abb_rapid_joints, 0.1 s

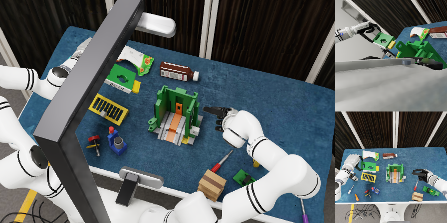R joints 54 -36 48 -118 84 44 -25, 408 -147 301, 38 91 -19, 58 -39 -72, 36, tips -14 74 140, -26 127 140, -27 81 80, -45 84 77, -63 89 72. L joints -57 -45 -36 -115 -27 46 81, 473 241 276, -2 -28 -96, 100 -2 -2, 71, tips 12 60 144, 24 145 142, 30 85 81, 49 88 78, 67 93 74. Camera -295 -242 1502, 47 16 -87, 31 -95 0
T_ROB_R: MoveAbsJ [53.6,-35.8,48.2,-118.3,83.8,44.0,-24.6], vmax, fine, tool0;
T_ROB_R: g_MoveTo 36.2;
T_ROB_R: Set_thumb [-14.2,74.2,140.4];
T_ROB_R: Set_index [-26.2,126.6,140.0];
T_ROB_R: Set_middle [-27.2,80.6,80.3];
T_ROB_R: Set_ring [-45.2,84.1,76.9];
T_ROB_R: Set_little [-63.2,88.6,71.8];
T_ROB_L: MoveAbsJ [-56.8,-44.7,-36.2,-115.1,-26.9,46.4,81.4], vmax, fine, tool0;
T_ROB_L: g_MoveTo 70.7;
T_ROB_L: Set_thumb [11.7,59.5,143.9];
T_ROB_L: Set_index [24.4,145.0,142.1];
T_ROB_L: Set_middle [30.4,85.3,81.1];
T_ROB_L: Set_ring [48.8,88.4,78.5];
T_ROB_L: Set_little [66.5,93.2,74.0];

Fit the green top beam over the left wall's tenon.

T_ROB_R: MoveAbsJ [56.5,-38.8,48.9,-118.1,86.9,45.2,-20.3], vmax, fine, tool0;
T_ROB_R: g_MoveTo 34.6;
T_ROB_R: Set_thumb [-14.2,74.6,140.3];
T_ROB_R: Set_index [-26.2,127.2,140.1];
T_ROB_L: MoveAbsJ [-62.1,-46.2,-34.8,-112.6,-30.9,44.3,85.6], vmax, fine, tool0;
T_ROB_L: g_MoveTo 47.2;
T_ROB_L: Set_thumb [11.7,59.3,143.9];
T_ROB_L: Set_index [24.5,144.3,142.1];
T_ROB_L: Set_ring [48.8,88.4,78.4];
